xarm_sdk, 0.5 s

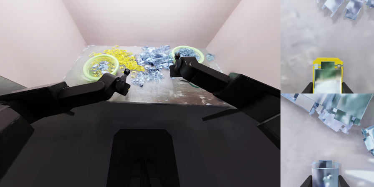R 609 -205 13, 35 1 -94, 3 -100 0, 24. L 483 123 13, 31 -16 -94, -45 -89 0, 27. Base. Camera 219 24 441, 49 0 -87, 1 -100 0
right.set_servo_cartesian([609.2, -204.5, 13.3, 179.9, -20.5, 1.9])
right.set_gripper_position(201)
left.set_servo_cartesian([482.6, 123.2, 13.3, 179.9, -20.2, -26.7])
left.set_gripper_position(230)
base.move(0.0, 0.0, 0.0)

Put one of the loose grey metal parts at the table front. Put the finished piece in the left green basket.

right.set_servo_cartesian([602.4, -206.6, 19.2, 179.7, -17.2, 0.7])
right.set_gripper_position(107)
left.set_servo_cartesian([482.0, 129.3, 22.3, 180.5, -17.7, -25.1])
left.set_gripper_position(114)
base.move(-0.1, 0.0, 0.0)
